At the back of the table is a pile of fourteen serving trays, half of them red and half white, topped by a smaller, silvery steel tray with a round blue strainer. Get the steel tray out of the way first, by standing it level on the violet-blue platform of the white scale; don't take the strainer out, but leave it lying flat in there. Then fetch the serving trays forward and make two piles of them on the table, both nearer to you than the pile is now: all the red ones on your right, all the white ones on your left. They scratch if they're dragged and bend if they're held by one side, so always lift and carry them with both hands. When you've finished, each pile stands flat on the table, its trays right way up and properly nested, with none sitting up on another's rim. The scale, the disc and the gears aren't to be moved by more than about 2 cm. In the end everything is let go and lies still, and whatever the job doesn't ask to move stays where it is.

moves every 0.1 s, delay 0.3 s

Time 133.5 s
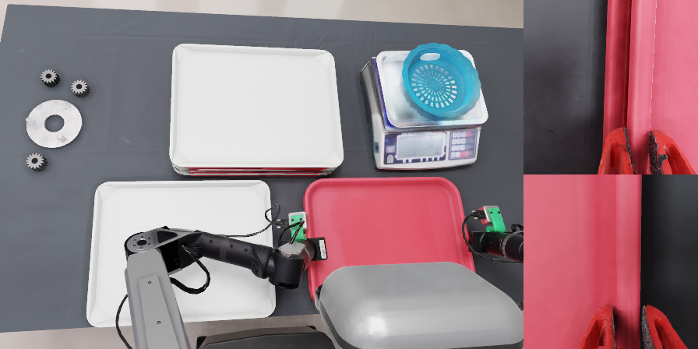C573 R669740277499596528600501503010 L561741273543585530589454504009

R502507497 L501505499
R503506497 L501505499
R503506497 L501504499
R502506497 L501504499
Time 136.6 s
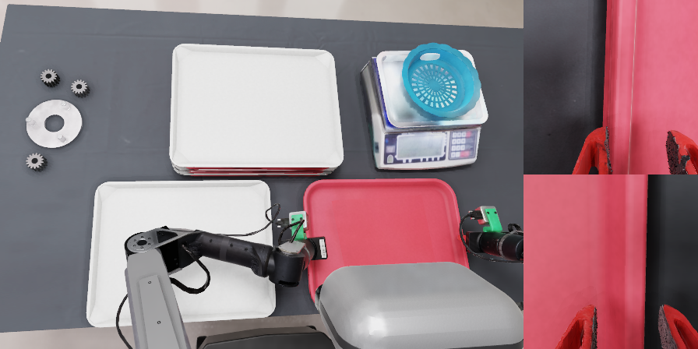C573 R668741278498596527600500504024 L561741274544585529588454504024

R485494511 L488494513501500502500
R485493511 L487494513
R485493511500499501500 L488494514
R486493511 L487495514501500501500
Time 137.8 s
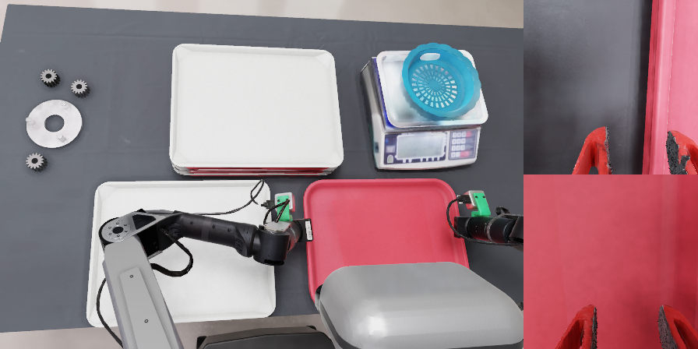C573 R656736286496597526600503503024 L551736283540587529590457503024

R486493511 L487495514501500502500
R486493512 L487495515
R487494512500500501500 L487495515501499502500
R491496508 L490496510
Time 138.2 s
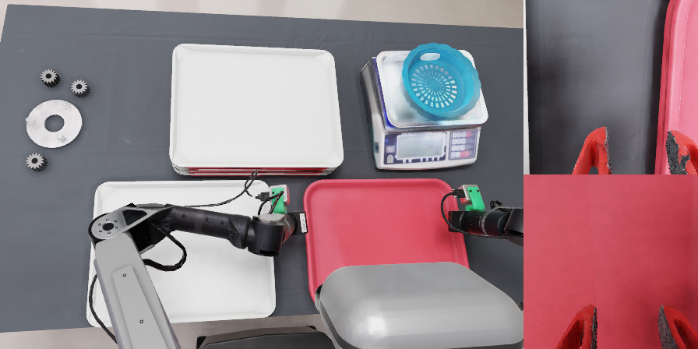C573 R651734289495597525600504504024 L546734288539588529591459503024

R493496509 L491496509501500502500
R493495509 L490496510
R489494511500501501500 L488494514501500502500
R488493512 L486494515
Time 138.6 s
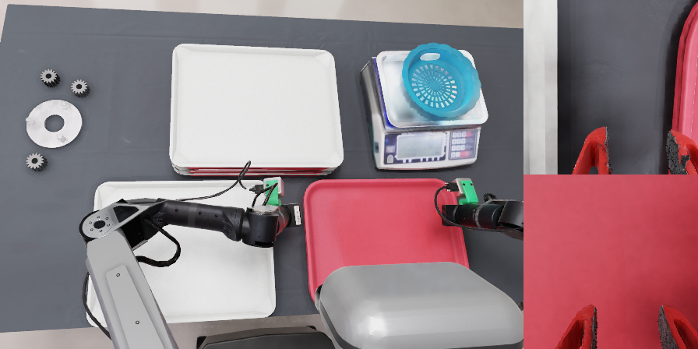C573 R647733292494597524600505504024 L543733291537588529592461503024

R489493512500500501500 L487494514501499502500
R489494512 L486495514501499503500
R489494512500500501500 L487495514
R488494512 L487494514501499502500
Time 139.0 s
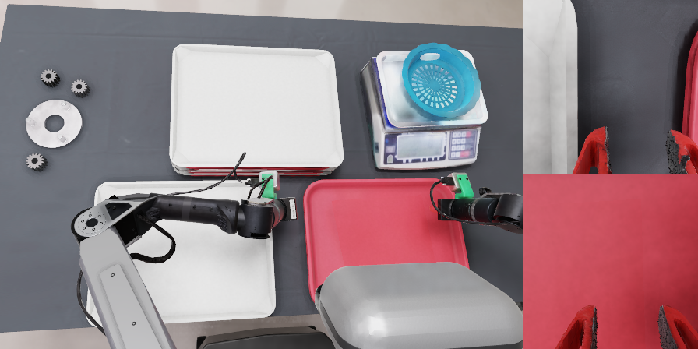C573 R643731295493597524600507504024 L539731294536589529592462503024

R493495509 L491496510
R492495508499500500500 L491496510
R492495509 L490496510501500502500
R489494512500501501500 L486494513501500503500
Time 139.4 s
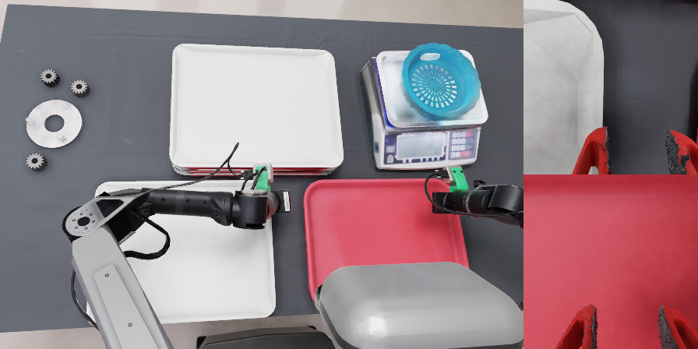C573 R638729299491597524600508505024 L535730299533590530594465504024

R488493512 L487494514
R489493512500500501500 L487494514501499502500
R489493512 L487494514501499503500
R489494512499500501500 L487494513
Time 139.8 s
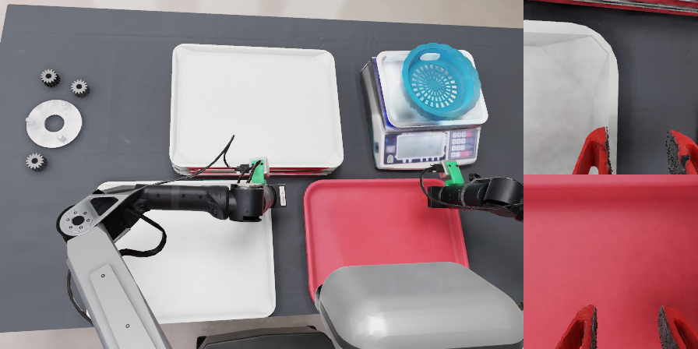C573 R635728302490597522600509504024 L532729301531590529594466503024

R489494512 L487494514501499502500
R493495509 L490496509
R493495508 L491496509500500502500
R492495509500501501500 L490495510
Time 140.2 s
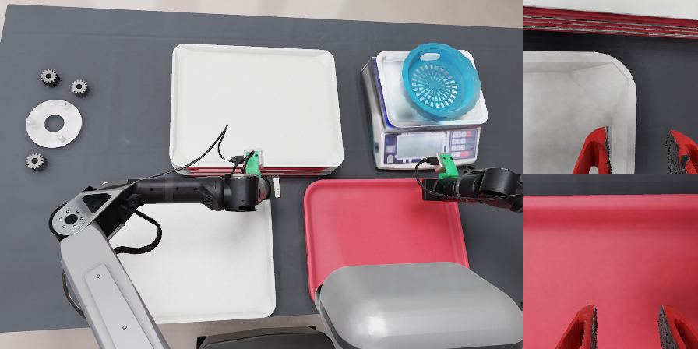C573 R631727305489597521599511504024 L528727305529591529595469503024

R490494511 L488494514501499502500
R489493512499500501500 L487494514
R488493512 L487495513501500503500
R489493513500500501500 L487494513
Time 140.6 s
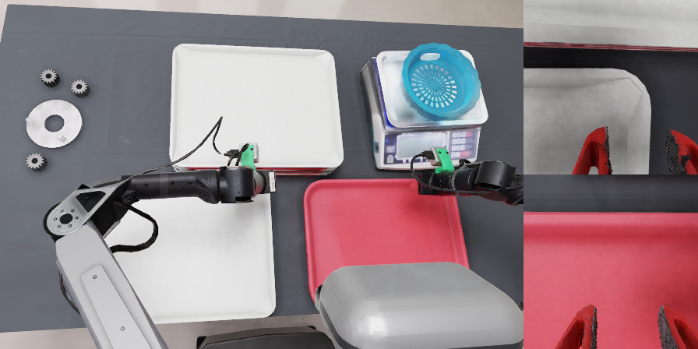C573 R628725308488597521599511504024 L525726309527592529596471503024

R489493512 L487494513501499502500
R489493512500500501500 L486494513501499503500
R492495508 L491496509
R493496508499500501500 L491497509
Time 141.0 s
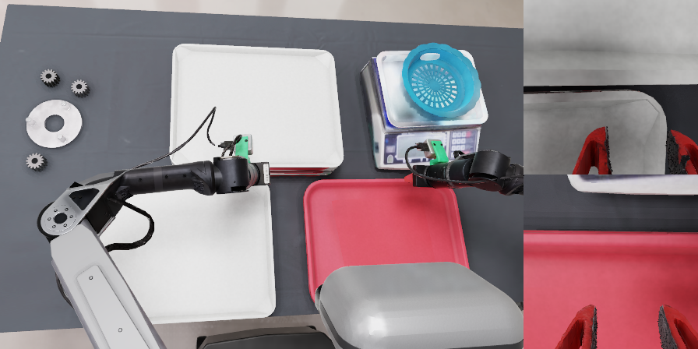C573 R623723313486597520599513503024 L520724313524593529597474503024

R492496510 L489498510500500502500
R490495513 L486498513
R488494512500500501500 L487497514501499502500
R489494512 L487498513501499503500
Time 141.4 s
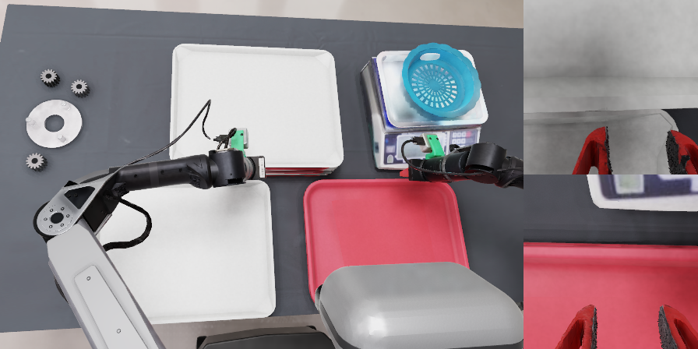C573 R621722315485597519599515503024 L517724316522593529597476502024

R489495512499500501500 L487498513
R492496509 L491498509
R492497509 L490498509500499502500
R491498510 L489499510
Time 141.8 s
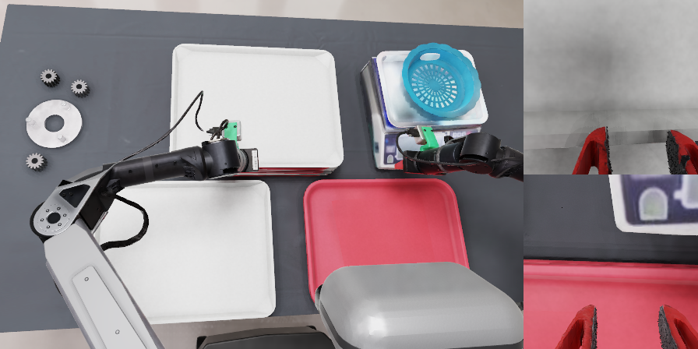C573 R617721319483597518599516502024 L513723320520594529598479503024

R489498512500500501500 L487498513500500502500
R489498512 L487499513500500503500
R489498513499499501500 L487498514
R488497513 L488498513501500502500
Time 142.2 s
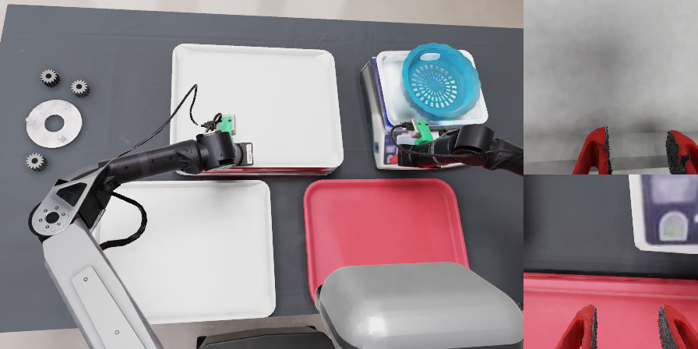C573 R613721323483597517598517502024 L509723323518594529598481503024

R487497513500500502500 L488498512501500502500
R487497512 L488498512500499502500
R492498508 L492498508
R492498508500499501500 L492498509501500502500
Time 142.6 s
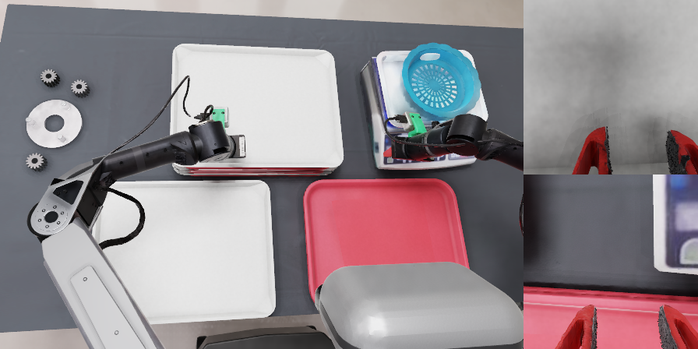C573 R609721328481597516598519502024 L504724328514595529599484502024

R491498511 L491499510
R489498513499500501500 L489499512500500502500
R487498513 L489498512500500502500
R487498513 L489498512501500502500
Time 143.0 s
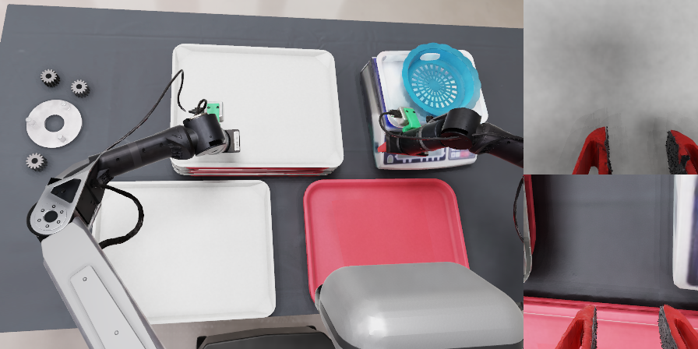C573 R606721330480597515598520503024 L501724331513595528599486503024

R488498513500500501500 L489498512501500502500
R488498513499500502500 L489498512500500502500
R488499513 L490498513500500502500
R492498509 L494497509
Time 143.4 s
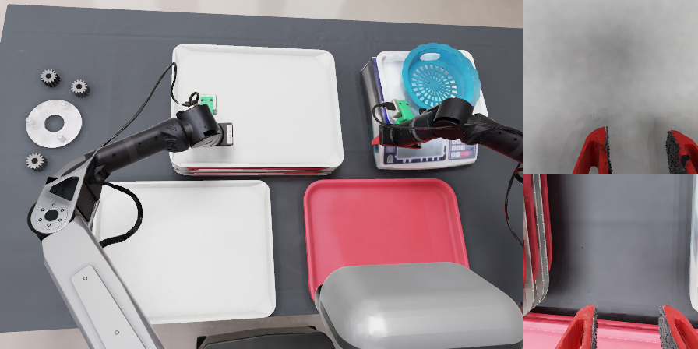C573 R602721335479597514598521502024 L496724335510595528599489503024

R491498508 L494498508
R491499511500500501500 L492498510500500502500
R489499513 L489498512
R488499513500499501500 L490498512501500502500
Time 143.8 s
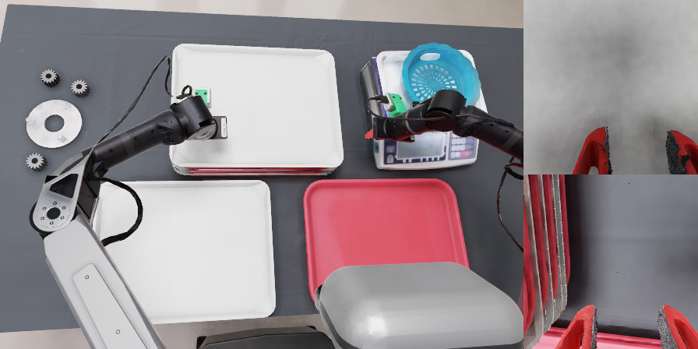C573 R599721338478597513598522502024 L493724338508596528600491503024

R488499513500499502500 L489498512
R488499513 L489498512500500502500
R489499513 L490498513
R488499513499500501500 L490498512500500502500
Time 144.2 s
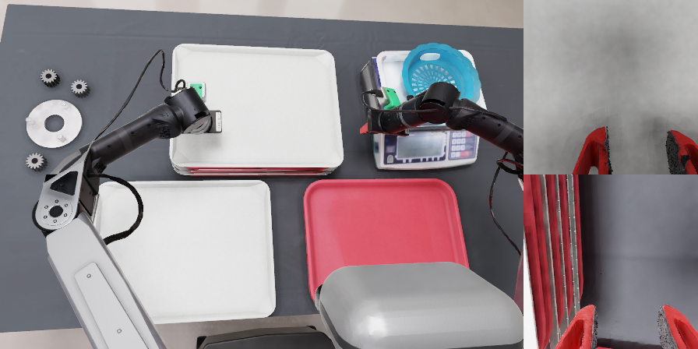C573 R595722343476596512597524502024 L488724343506596528600493503024

R491498508 L494498508
R491498508 L494498508
R491498511 L492498510501500501500
R490499514 L489498512
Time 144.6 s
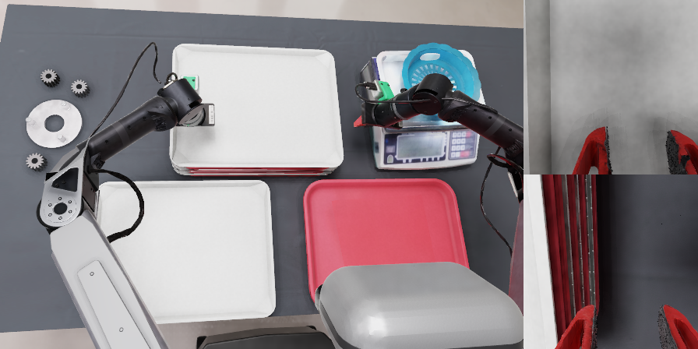C573 R592722347475596511597525502024 L484724346504596527600495503024

R487499513500500501500 L489498512500500502500
R487499513 L490498512
R488499513500499501500 L491498513500500502500
R488499513 L491498512
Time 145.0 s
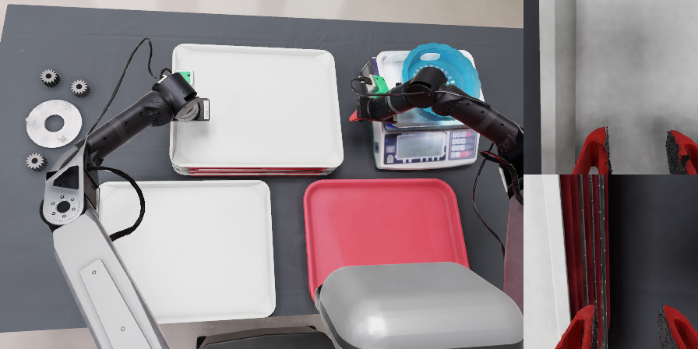C573 R589723351475596511597525501024 L481724349503596528600496503024

R488498512499500501500 L491498511
R490498508 L494497508
R491498507 L495498507501500501500
R493499508 L495498508
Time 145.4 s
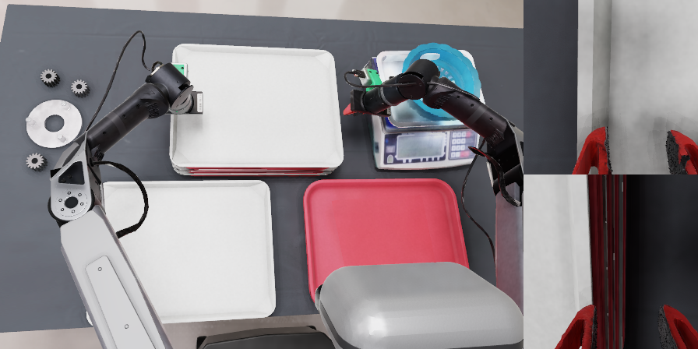C573 R586724356474596510597526502024 L477724354501596527600498503024

R493499509 L494499509
R493499507 L494499508
R492499506500500501500 L495498507
R494499506 L496498506500500501500
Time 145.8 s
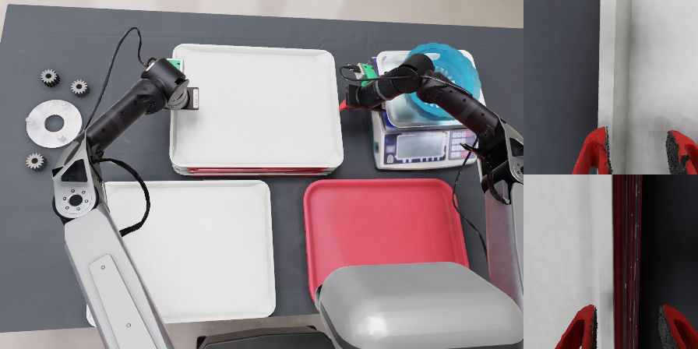C573 R583724359473596510596527501024 L475724356500596527600499503024

R495499506 L496498506
R495499505 L498498505
R496501503 L498500503
R497502501 L499501502
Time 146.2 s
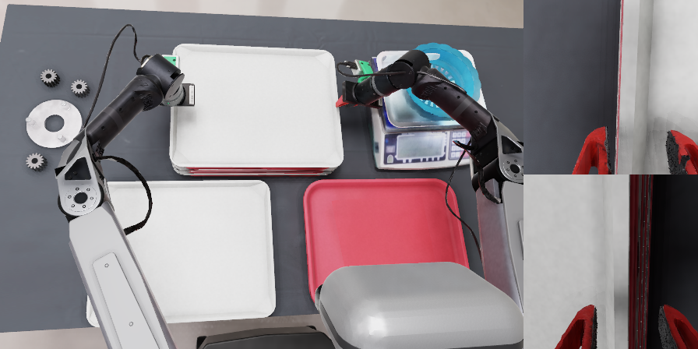C573 R581724362473596510596527501024 L472725359499596527600500503024

R498502501 L499503502
R498503501 L499503502
R498504501 L499503501
R499504500 L500503500
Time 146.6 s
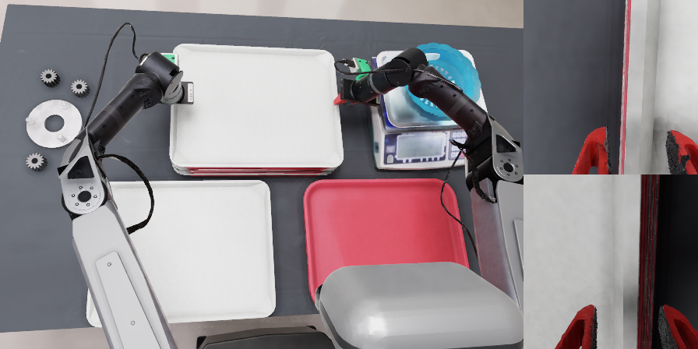C573 R580724363473596510596527502024 L471725360499596527600500503024

R499503500 L500503500
L500502501
R499501501 L500502500
R499502500 L500503500
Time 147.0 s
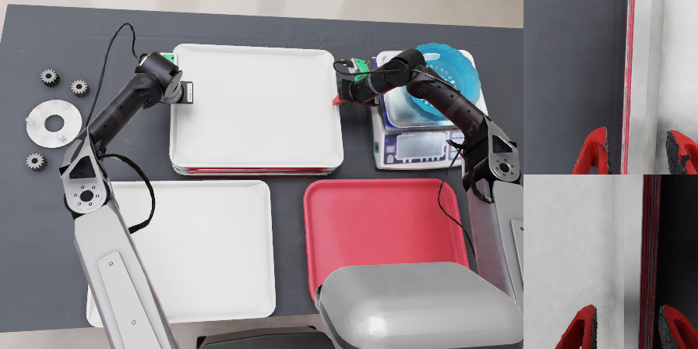C573 R580726363473596510596527502024 L471726360499596527600500503024

R499502500 L500503500
R499503499 L500503500
R500503500 L500503500
R500503500 L499503500
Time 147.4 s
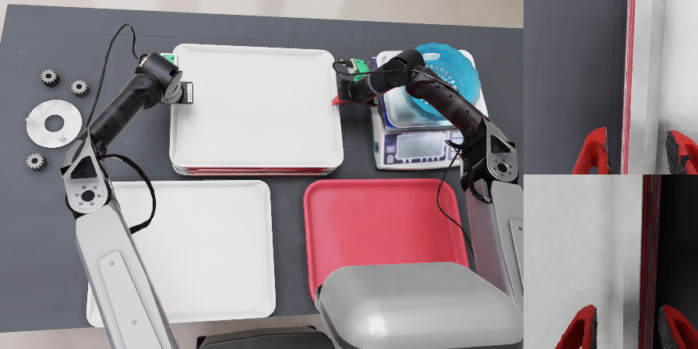C573 R580726363473596510596527501024 L471727360499596527600500503024

R500503500 L499503500
R499503500 L499503500
R500503500 L500503500
hold
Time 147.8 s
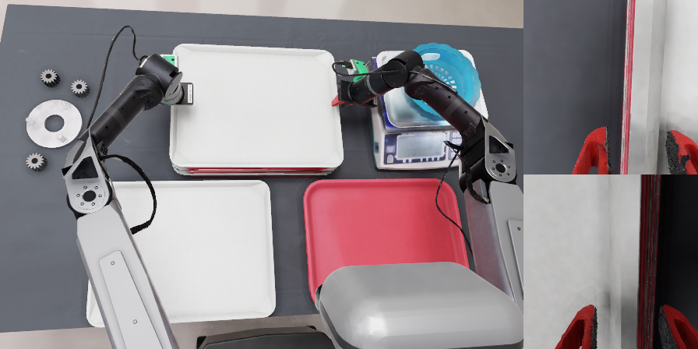C573 R580727363473596510596527501024 L471727360500596527600500503024

hold
hold
hold
hold
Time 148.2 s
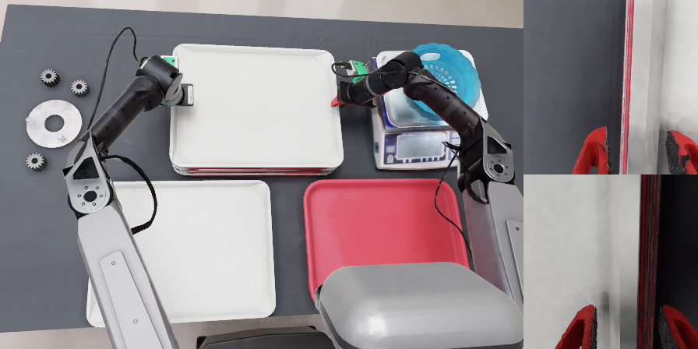C573 R580728363473596510596527501024 L471728360500596527600499503024

R500500500500500500475 L499500501500500501476
R500500500500500500475 L499500501500500501476
R500500500500500500488 L500500500500500501488
R500500499500500500493 L500500500500500500491
R500500499500500500493 L500500500500500500491
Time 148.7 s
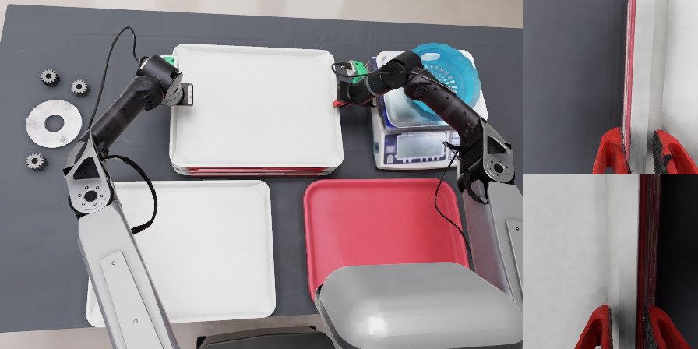C573 R580728363473596510596527501010 L471728360499596527600500503011

R500500500500500500493 L499500500500500500491
R500497500 L500497500
R500495500 L500495500
R500490500 L499490500
R500486500 L499487500
R501481501 L500482501
R501478503 L500479502
R500483503 L499484502
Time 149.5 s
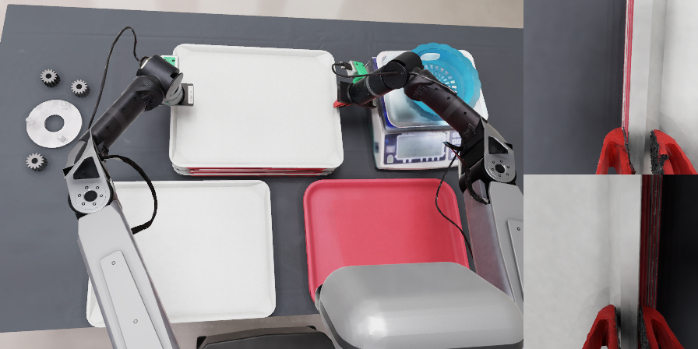C573 R580728363472596510596528501008 L471728360499596527600500503010

R500489503 L499490502
R500494501 L499495501
R500495501 L499496501
R500495501 L499496501
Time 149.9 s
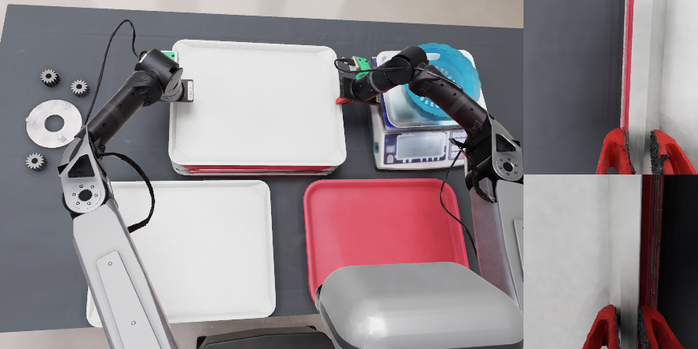C573 R580723363472596510596528501008 L472723360499596527600500503010

R500495501 L499496501
R500496501 L499497501
R499497501 L500498501
hold
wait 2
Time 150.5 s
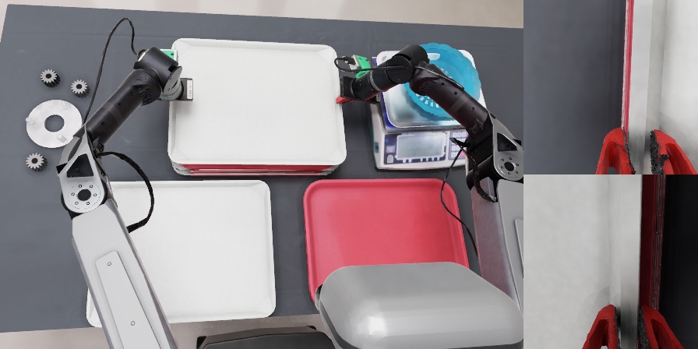C573 R579722363472596510596528501008 L471722360499596527600500503010

hold
R498500495 L497500494
R495500490 L495500489
R493501486 L492501486
R493502486 L491501486
R494502486 L491502486
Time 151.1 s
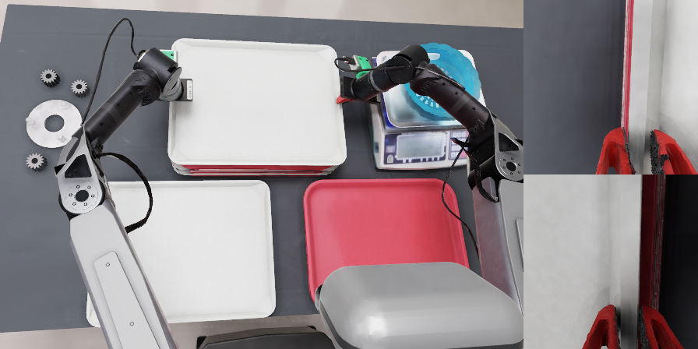C573 R579722362472596510596528501008 L471722359500596527600500503010

R494503486 L491502486
R493503485 L490502486
R493503485 L490502486
R495503490 L493502490
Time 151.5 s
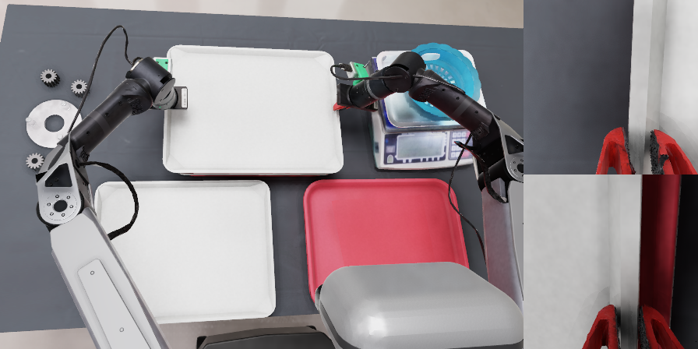C573 R576721356473596510596527501008 L468722353500596527600499503010

R496504491 L493502490
R494503488 L493502488
R492503485 L492502486
R493503486 L491502485
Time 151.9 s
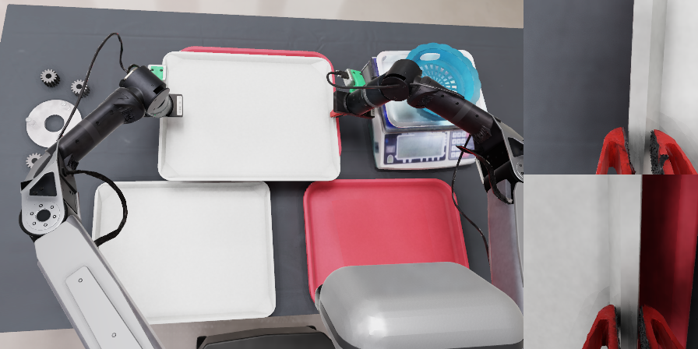C573 R574721352473596510596527501008 L466722349500596527600499503010

R493503486 L491502485
R493504485 L492502485
R493504485499499500493 L492502485
R493503485 L491502485
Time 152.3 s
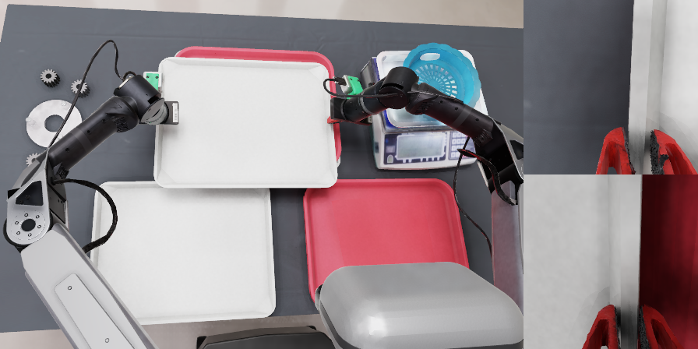C573 R572721347473596510596527501008 L463722344500596528600499503010

R494503490 L494503490
R494503489 L494503490
R494503487 L493502488
R493503485 L492502485
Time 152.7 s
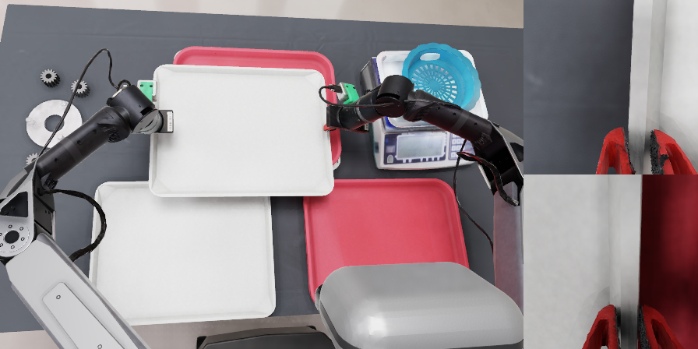C573 R569721342472596509596528502008 L461722339500596527600499503010

R493503485 L492502484
R493503485 L492502485
R492503485 L492503485
R492503485 L492503485
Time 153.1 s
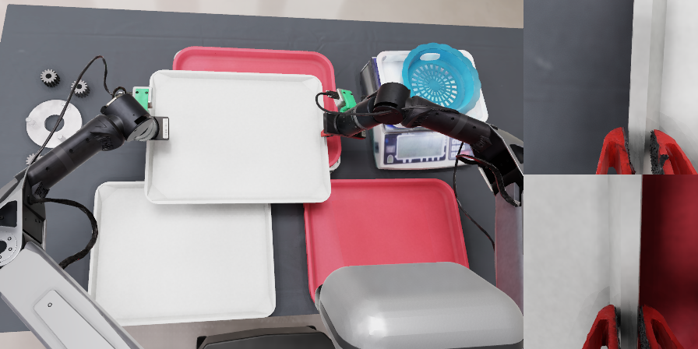C573 R567721337472596510596528502008 L459722334500596528600500503010

R492503484 L492503485
R495503489 L494502489
R495503490 L494502489
R494503488 L493502488
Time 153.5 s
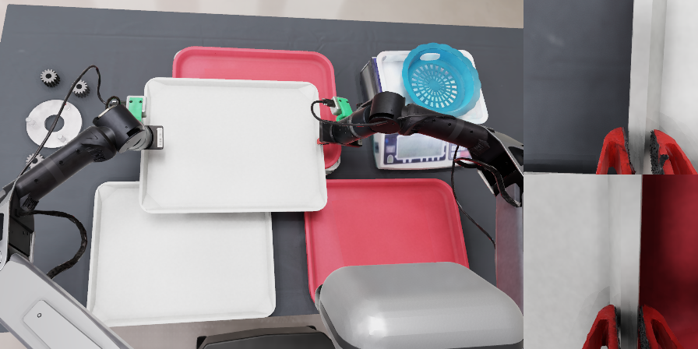C573 R564721332472596509596528502008 L456722329500596527600499503010

R493503485 L493502485
R493503485 L492503484
R493503485 L493502484
R493503485 L492502484
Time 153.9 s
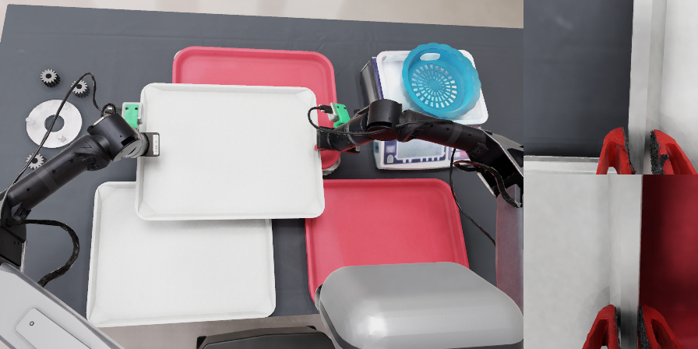C573 R563721328472596509596528502008 L455722325500596528600500503010

R493503485 L492503485
R493503485 L492503485
R495503490 L494503489
R495503491500499500493 L494502489500499501491
